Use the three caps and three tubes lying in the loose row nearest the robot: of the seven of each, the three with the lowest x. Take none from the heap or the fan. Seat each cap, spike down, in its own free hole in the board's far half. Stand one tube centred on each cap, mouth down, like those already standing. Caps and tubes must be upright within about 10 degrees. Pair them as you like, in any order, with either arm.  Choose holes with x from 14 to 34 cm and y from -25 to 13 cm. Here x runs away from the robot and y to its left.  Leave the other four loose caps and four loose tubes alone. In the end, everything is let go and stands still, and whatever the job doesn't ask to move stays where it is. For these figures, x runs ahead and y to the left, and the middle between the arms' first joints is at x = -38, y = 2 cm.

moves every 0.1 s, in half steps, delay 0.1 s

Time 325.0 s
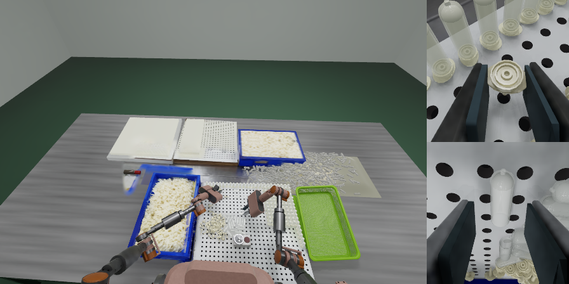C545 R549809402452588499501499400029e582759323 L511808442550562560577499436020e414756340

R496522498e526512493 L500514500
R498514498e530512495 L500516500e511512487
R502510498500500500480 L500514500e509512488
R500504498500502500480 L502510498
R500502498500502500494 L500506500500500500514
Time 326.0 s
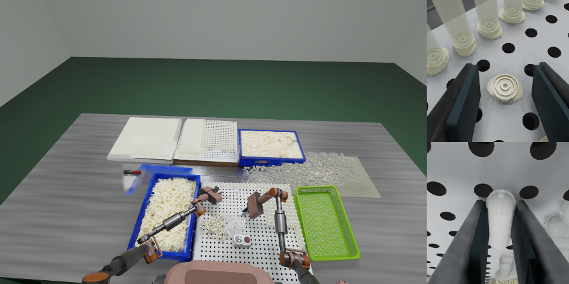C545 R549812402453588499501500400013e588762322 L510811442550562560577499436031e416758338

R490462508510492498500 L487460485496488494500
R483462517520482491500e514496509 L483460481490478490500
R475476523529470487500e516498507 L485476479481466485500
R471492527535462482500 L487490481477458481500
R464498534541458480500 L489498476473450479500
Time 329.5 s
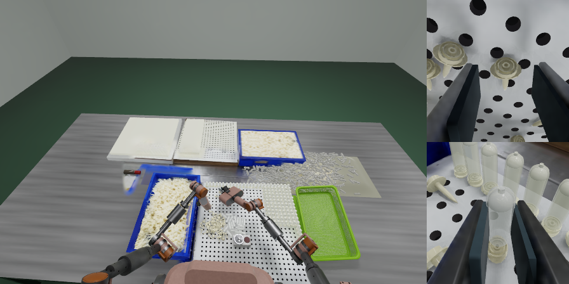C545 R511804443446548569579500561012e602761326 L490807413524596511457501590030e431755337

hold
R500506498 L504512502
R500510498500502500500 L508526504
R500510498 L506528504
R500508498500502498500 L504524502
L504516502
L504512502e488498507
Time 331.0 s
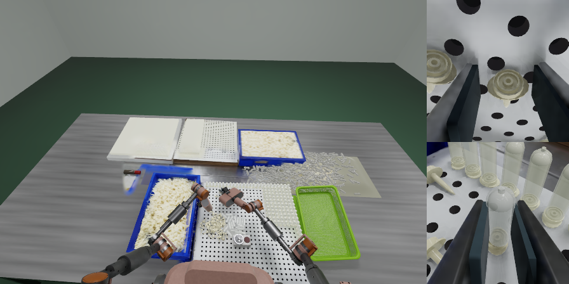C545 R511807442448549570580499560012e601762325 L492814414525596511457501590030e430755338

R498504500
hold
hold
hold
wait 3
R500498500500502500516 L500500500500500500483
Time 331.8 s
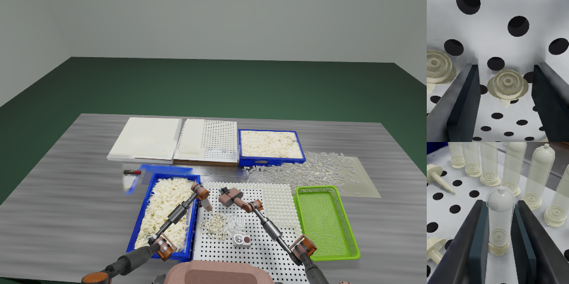C545 R511807442448549570580500560012e601762325 L492814414525596511457501590030e430755338

R500496502500500500516 L500502500500500500483
R500498500500498500506 L500502500500500500494
R500498500 L500500500500500500494
R509488488 L500492500500500500494
R521478473 L500486500500500500504
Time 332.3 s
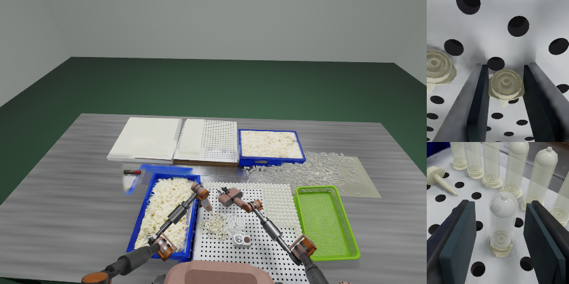C545 R510806441447549570580500560028e601762325 L492814414524596511457501590019e430755338

R540474464488512503500 L500476500
R554476461478522505500 L500468502e491490512
R559482471468532505500 L504464504506510508500e495484518
R559494481456538508500 L506464506511520516500
R563494483448546510500 L510478508515530521500
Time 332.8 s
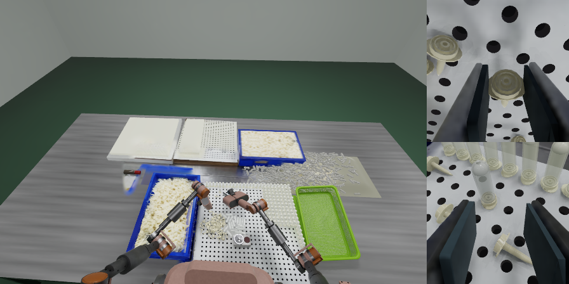C545 R522803433458561567589514544028e604766319 L492807415521597512461497592019e429752340

R567494481445552513500 L512490507519536527500
R571492481441556513500 L514496507524544533500
R575494481437558513500 L518496509526550537500
R577494480435558513500 L519494511528554541500e513472519
R577492478435558515500 L521494511530556545500e515478513
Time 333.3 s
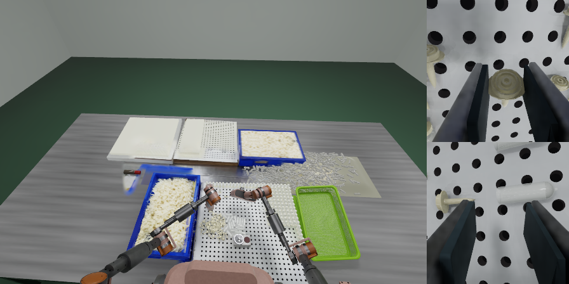C545 R540803427476588541593533483028e597759327 L496804417501596527503473596019e433747344

R575492479437558515500 L521494513532560547500
R571492481439556513500 L523494513532562547500
R563492483445548513500 L525494513534562546500
R555494483450544510500 L525494513534562546500e514540463
R543510486460536508500 L525494511532560545500e511560445
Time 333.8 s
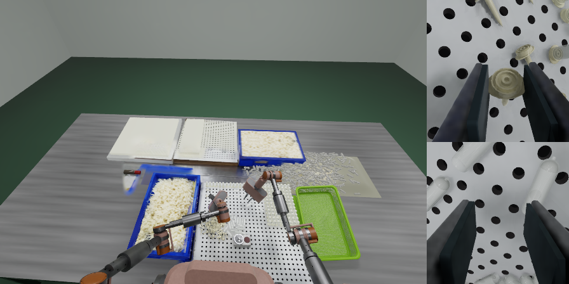C545 R557802421475597500567518428028e596743341 L501801421487580558565463566019e435746345

R531522487470528507500 L522502505530556543500
R516522491484514503500 L522498507528552539500
R506518496494504500500 L520498507526550537500
R502508500 L516500505524544533500e478544459
L514502505521538529500e476538463
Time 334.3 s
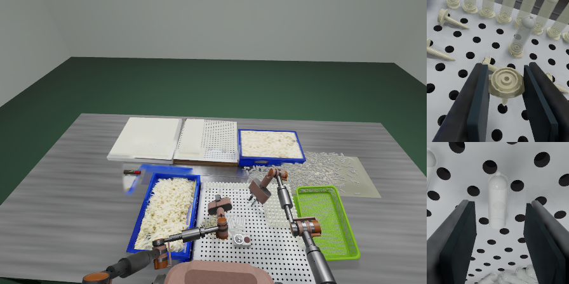C545 R563807418470595487553505416028e598734347 L508800424496558582597484516019e434758334

L512512503515530521500
L508520504513524517500
L502522502507514512500e495522474
L500522498e508522466
L498518498
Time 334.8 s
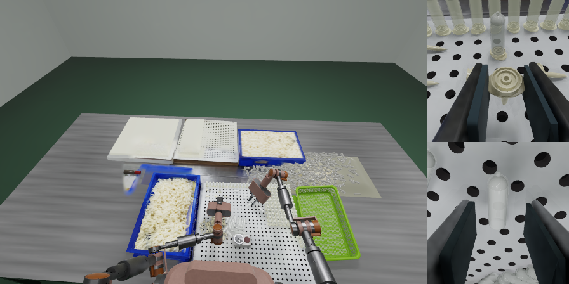C545 R563807418470595487553505416028e598734347 L510803425506548588600500493019e429764328

L500512498
L500504500e511512479
Le509510480
hold
hold
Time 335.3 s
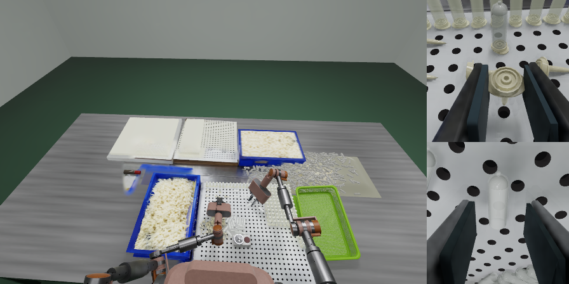C545 R563807418470595487553506416028e598734347 L510804425506548587600500493019e431767323

hold
L500506500500500498500
L500512500498498498500
R494512498 L500512500e515510477
R490526498 L500512500e515512471
R488528499 L500514498
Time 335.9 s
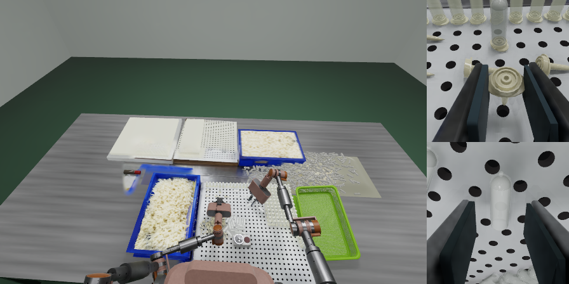C545 R562808419470595488553506415028e598734347 L510806425506549587600499494019e433767321

R492524498 L500512498
R494516498 L500516500
R496512498 L500522500
R498508498500500502481 L500520500e507506486
R500504500500500502481 L500514500e507506484
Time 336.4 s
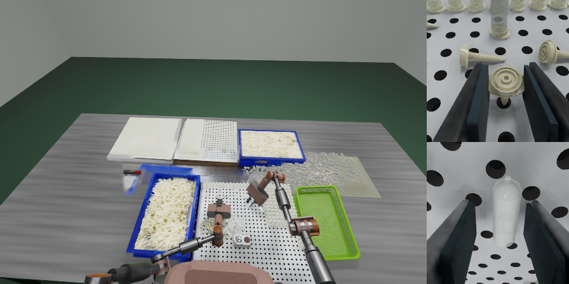C545 R560812418470594488553506415022e596733347 L510810425506549587600499494019e434768319

R500500500500500500493 L500508498500500498514
L500504498500500500511
R500494500
R500488500
R500476500500500500505 L500486494
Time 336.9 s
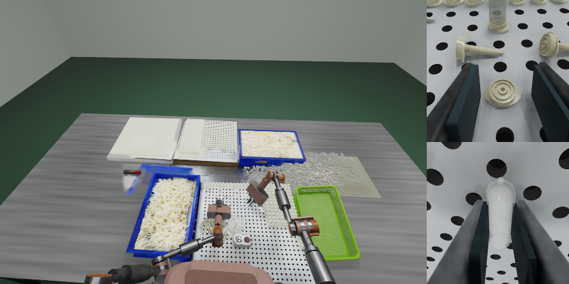C545 R560812418469594488553506416013e596734347 L510811424506549587600499494030e435769317

R500468500 L499470488
R490466502512490497500 L493462480492490490500
R478466503524482495500 L487464477483480483500
R464480504534476492500 L483478477473468475500
R456494504542470492500e477576443 L481490481467460472500
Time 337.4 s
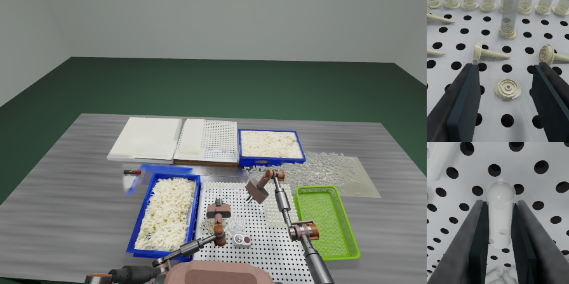C545 R557804419472596496560514421013e596741342 L508806420501556583599491505030e436769317

R446500502550462490500e477584433 L477490483462454468500
R438498503556460489500 L475486481458450464500
R432498503561456487500 L473488479454448460500
R430498503563454487500 L471488479452444458500
R426498501565452487500 L471488477452442458500
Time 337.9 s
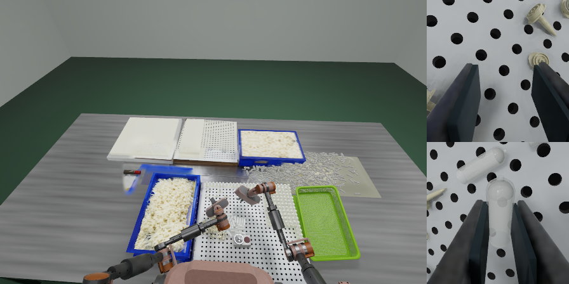C545 R542802421476591534585537462013e594760326 L501805413493585553579472555030e437759331

R426498501567452487500 L473488477452442458500
R428498499565452487500e545546436 L473490479452444458500e483480527
R430498499563452487500e552534450 L473490479454446460500e475488521
R436500501561456487500 L473490481460452464500
R438502499557458487500 L477492483464458468500
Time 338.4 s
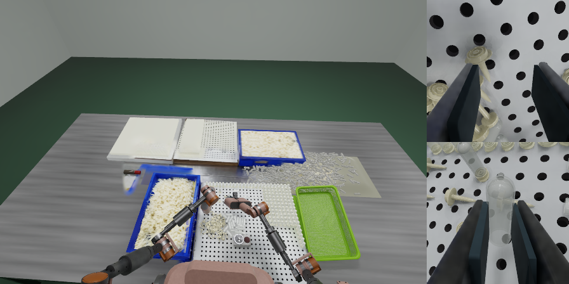C545 R523800424462561569592529524013e602772311 L494803407511599513530484594030e434753338

R444502499550462490500 L485510487471466475500e466504508
R452502500544466492500 L492524490477472479500e458504510
R462508502536476492500 L494524496490486490500
R470518501530482493500 L498518498
R484520499516490495500 L500510498e473492515
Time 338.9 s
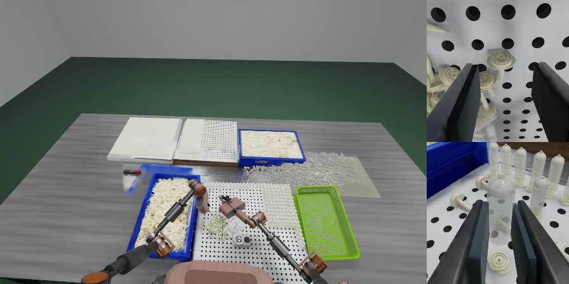C545 R510800424444535576581505558013e611772310 L491805405527596499504500600030e427754340

R496518498 L502504498e465486522
R500514498 L494506500
R498510500 L498500502
R498508500500502500500e490506490
R498508498e488508491 Le473484519
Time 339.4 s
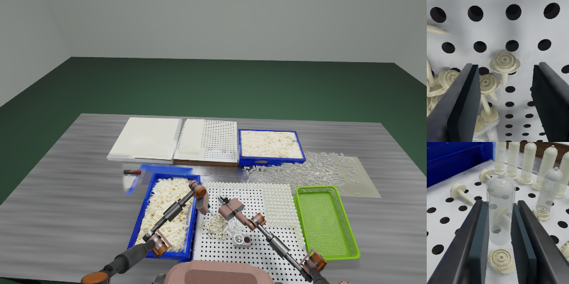C545 R510804424443532576580500560013e612771311 L492806404527596499504500600030e423753342

R498504498 Le473484519
L494500504
hold
hold
hold
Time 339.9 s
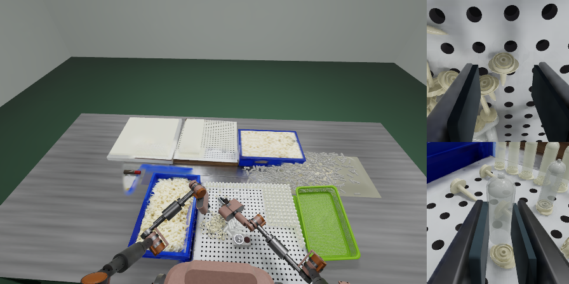C545 R509805424444533576580500560013e611772310 L492806404527596499504500600030e420751344

hold
hold
hold
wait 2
R506502500 L502516500
R510504498 L506530498
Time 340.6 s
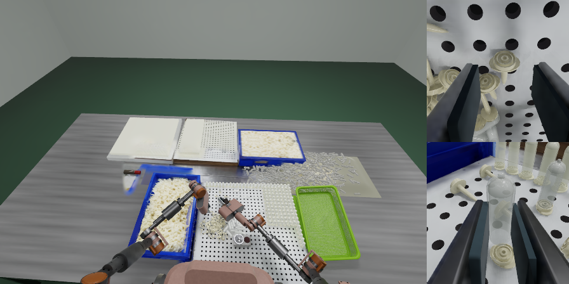C545 R509805424443533576580500560013e611772310 L492807405527596499504500600030e420751344

R508508498 L504532498
R502510500 L504528498e484492509
R500510500500502500500 L504520500e481488515
R500510500e490506490 L498518498
R500506498 L498506502
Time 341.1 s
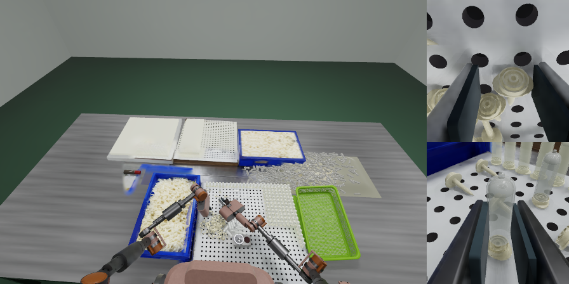C545 R511807424444533576581500559012e611772309 L493813404527596498505500600030e418751345

hold
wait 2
R498504498
R498508498
R498508498
R500506498
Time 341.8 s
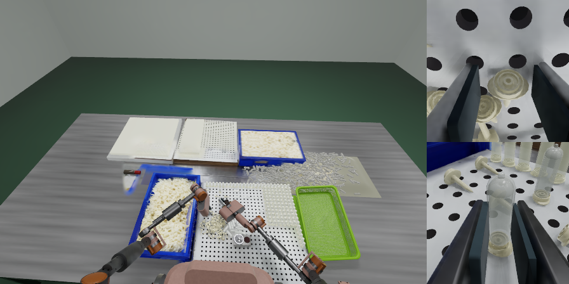C545 R511808424444532577581500559012e610773308 L493814404527596499504500600030e418750345

hold
Re494504494
Re492504494
hold
hold
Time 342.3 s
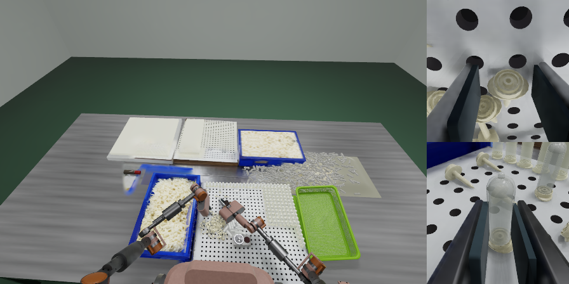C545 R510808423444533576581500559012e610773307 L493814404527596499504500600030e418750345

hold
R500500500500500500516e494504494
R500498500500500500516e496502496
R500498500498500502506 L500502500500500500483
L500502500500500500483e485488513
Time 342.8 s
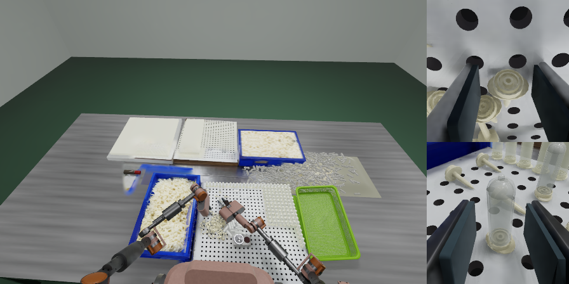C545 R510808423444532576581500559028e609774306 L493814404527596499504500600025e418750345

R509490488 L500500500500500500494e483484515
R521484471 L496500500500500502495
R536482462494510506500 L500494500500500500494
R548482462491520512500 L500488500500500500505
R545490474485528521500 L500476500
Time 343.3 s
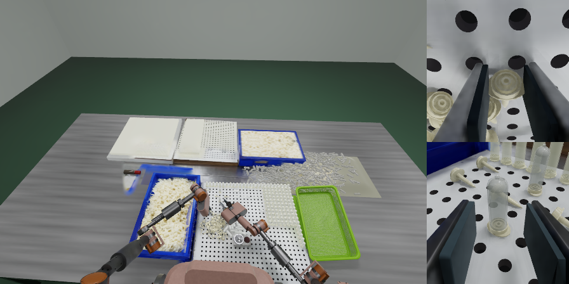C545 R516805418447533578583504555028e609777298 L493813404526596499505500600019e416749347

R537494488481534525500 L502468500e483478519
R540498494477540529492 L512464503508510500500e487476521
R544498494475546531492 L518464507518522503500
R552498494472552535500 L531478511526532505500
R554496492470554539500e367474444 L541492510530540507500
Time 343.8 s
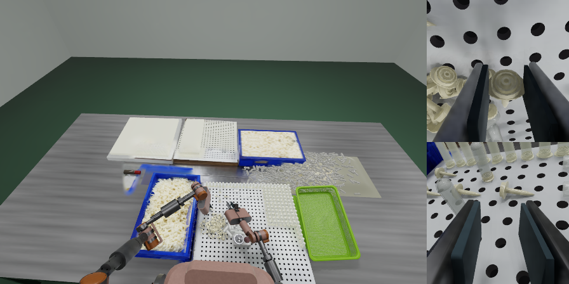C545 R527804415468538587593532521022e587781277 L495806406525597504515492599019e415746349

R556498491468558542500e392468469 L549498512536546508500
R558494493468558540500 L553496514540552508500e521514487
R560494491468560542500 L557498513547558510500e523524479
R562490493468562540500e508498554 L565498513549560510500
R562490495468562540500e515496571 L569500513551564510500
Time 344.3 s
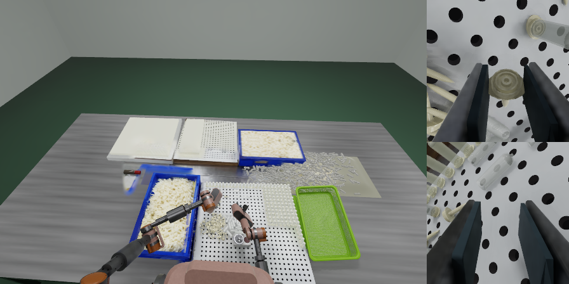C545 R542804412496558581566563458021e566776274 L508803411525592529558461571019e420748347

R562486497468560540500 L569498515552568510500e505526478
R562488495466560542500 L569500513555570511500e507534470
R562490495466562544500e510478592 L573504511552568510500
R558490497468560542500e514474591 L573502511552568510500
R558490497468558540500 L569504513553568512500e496508492
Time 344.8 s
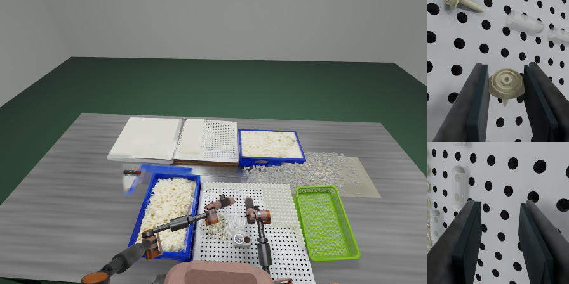C545 R558803410510582557503557418021e568772293 L527801416544574551587450498019e420752343

R556492497470556539500 L565504513551566512500e502510490
R554494498470554539500e528470577 L563502511546562508500
R546492496472548537500e541474572 L558504509542558508500
R548490498475544531500 L554504509540554508500e517484511
R542494498479540529500 L547500510534546506500e523480513
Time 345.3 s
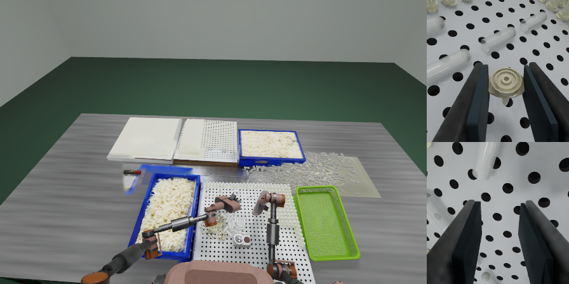C545 R572802408501596529446524419021e572765312 L543801420567556549569478431019e421752343

R534494498481536527500e546484544 L542500508528540503500
R526510501485528523500e556494531 L534510508522534503500
R524524505487520515500 L526520509516524501500
R512524503492512508500 L512522503504510500500
R500514504e530508503 L500518502
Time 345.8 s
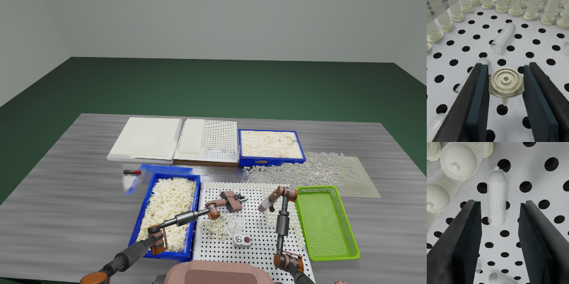C545 R580805408489598515423501436021e581762320 L553803422578549539544500410019e429746346

R498506502e536510500 L496514502e507514486
L496510502e509520482
L498504502
hold
hold
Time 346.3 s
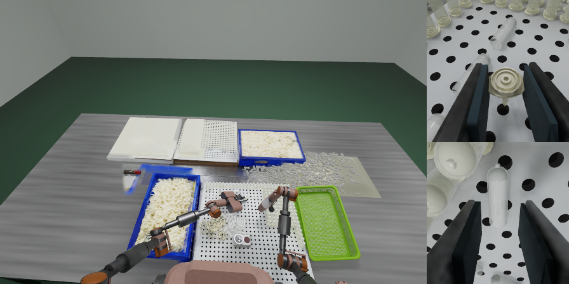C545 R580806408488598516423500437021e585763320 L553805423578549538544500410019e432748344

L496500500
L496500502
hold
hold
hold
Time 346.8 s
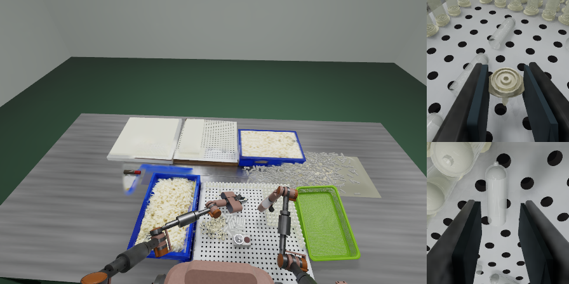C545 R580806408487598516423500437021e585763320 L553805422579549538544499410019e431748344

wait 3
R498514502504498496500 L500502500
R496530504508498492500 L500506502502500498500
R496532502508498490500 L500506504
R496528502506498492500e523516485 L500506502e515520477
R496520502504498494500e532514491 L502506500e517524473
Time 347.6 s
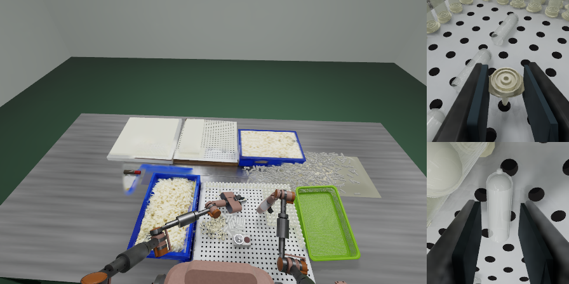C545 R579811409492598520424506436021e585765317 L552806423579548539544501410019e432748344

R502516502504496494500 L502506500
R500508500502498496487 L502510500
R500504500500500500487 L500510500
Re524502503 L500518500e514506489
Re528502505 L500524500e518506489
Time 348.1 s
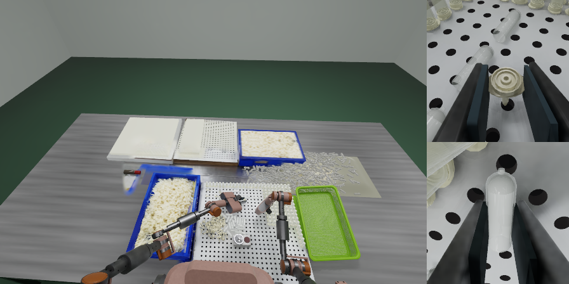C545 R578813410494597522425510435013e588767316 L553808424579548539544501410019e434750341

R502494498 L502520498
R502486498500500498505 L500516500
R500476500 L500508500502500500514
R500468502 L500504500500498500511
R494464504504490492500e525494513
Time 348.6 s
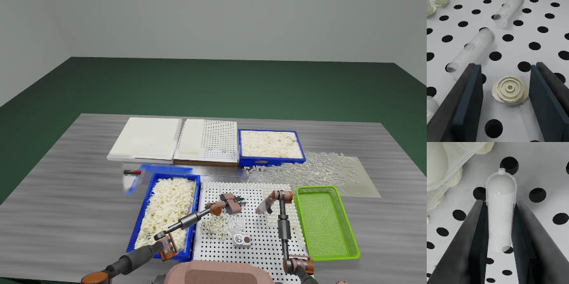C545 R579811409495598521425510435013e591767316 L552812424579548539544501410029e437750340

R492464504509480484500e529498511
R488478507513470473500 L496484496
R484492509515466467500 L490470492
R478498511518458459500 L468460491502502502513
R476498509522452455500 L447456488500500504513
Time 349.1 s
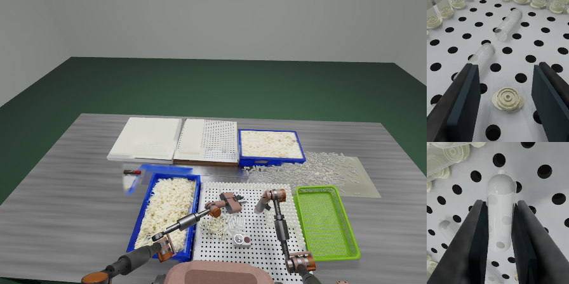C545 R576804411509595531446531422013e594767317 L551807423579547539545500411035e432753339

R474500509522448451500 L430462491500496504517
R474502509524444447500e541516480 L422470494500494504513
R470500511525440445500e549516478 L410476492498492506517
R470502509525438443500 L404472492498492506513
R468504509527438441500 L402470493498492506500
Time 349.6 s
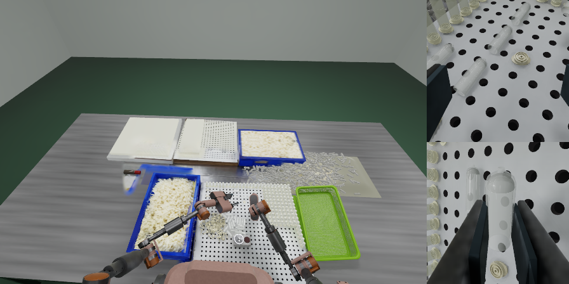C545 R569802416526575561510560421013e601771311 L533798420575551542548500413068e415761334

R468506507527438441500 L402470493498492506500
R468506507525438441500 L410472492498494506500
R472506507525438441500 L416474494498494506500
R474508505523440445500e571500475 L432478495498494504500
R476510505522442447500e565502469 L448484496
